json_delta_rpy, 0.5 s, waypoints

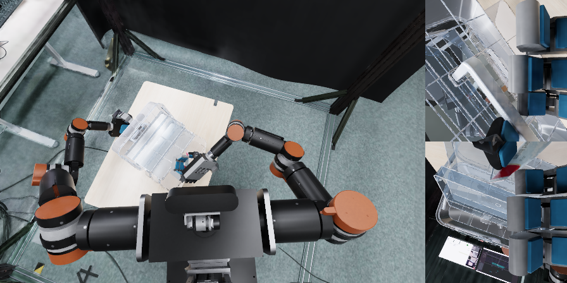R 296 94 227, 80 53 -30, 53 -84 -10, 0, tips -98 -72 131, -85 -90 120, -50 -86 90, -26 -102 85. L 480 330 127, -64 -71 29, -10 -29 -95, 0, tips -101 75 129, -86 94 121, -47 85 85, -23 101 74. Camera -9 -26 1222, 35 -1 -94, -4 -100 -1

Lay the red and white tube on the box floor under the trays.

{"right": {"position": {"x": 0.0, "y": 0.0, "z": 0.1}, "thumb": {"thumb_x": -0.6, "thumb_y": 0.4, "thumb_z": 0.3}, "index": {"index_x": -0.4, "index_y": -0.6, "index_z": 0.5}, "middle": {"middle_x": -0.1, "middle_y": -0.2, "middle_z": 0.3}, "ring": {"ring_x": 0.0, "ring_y": -0.1, "ring_z": 0.2}}, "left": {"position": {"x": -4.2, "y": -12.6, "z": 1.2}, "rotation": {"roll": 0.0, "pitch": 0.0, "yaw": -2.0}, "index": {"index_x": 0.1, "index_y": -0.2, "index_z": -0.2}, "middle": {"middle_x": 0.0, "middle_y": 0.0, "middle_z": 0.1}}}
